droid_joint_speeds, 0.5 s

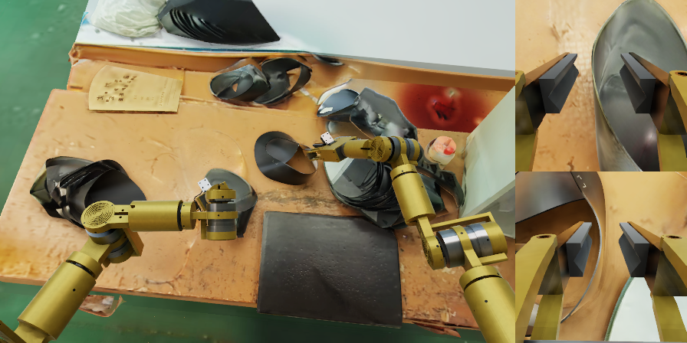R joints -24 82 75 -21 33 56 -31, 750 -123 59, 46 34 -82, 62 -79 1, 27. L joints 13 90 -9 -71 -51 106 -120, 528 190 84, 36 22 -91, 62 -78 6, 41. Camera 58 15 1179, 47 3 -88, 10 -100 2

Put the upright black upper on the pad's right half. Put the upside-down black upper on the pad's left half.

[0.01, 0.00, 0.01, 0.03, 0.00, -0.01, -0.01, 1.00, 0.01, -0.01, 0.00, -0.02, 0.01, 0.00, -0.01, 1.00]
